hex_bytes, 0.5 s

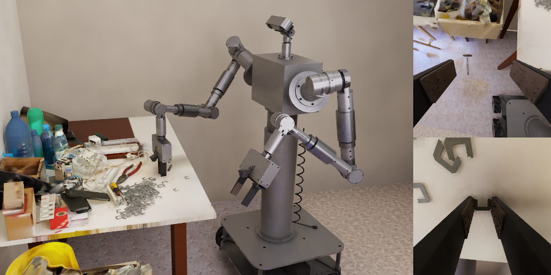R -200 827 1805, -1 100 0, -40 0 92, 24. L 116 709 1345, -52 82 -22, -36 2 93, 78. Camera 839, 0 34 94, 100 0 0

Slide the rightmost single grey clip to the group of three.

81F7D27DE8047F8797C52800800800800800800000
